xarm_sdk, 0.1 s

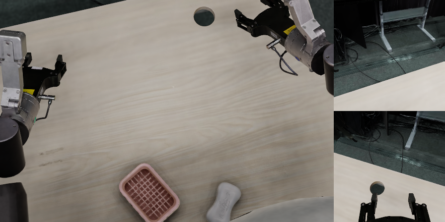R 532 -219 145, 79 29 -54, 34 -94 -1, 56. L 525 219 137, 75 -25 -61, -31 -95 0, 55. Camera 155 54 1092, 22 -5 -98, -24 -97 0
right.set_servo_cartesian([531.8, -219.3, 145.0, -178.7, -57.5, 18.7])
right.set_gripper_position(685)
left.set_servo_cartesian([524.8, 218.7, 137.3, 179.9, -52.6, -18.2])
left.set_gripper_position(678)

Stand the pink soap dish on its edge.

right.set_servo_cartesian([503.7, -226.0, 139.6, -178.9, -57.3, 24.6])
right.set_gripper_position(674)
left.set_servo_cartesian([497.7, 219.7, 133.4, 180.7, -51.5, -25.0])
left.set_gripper_position(679)
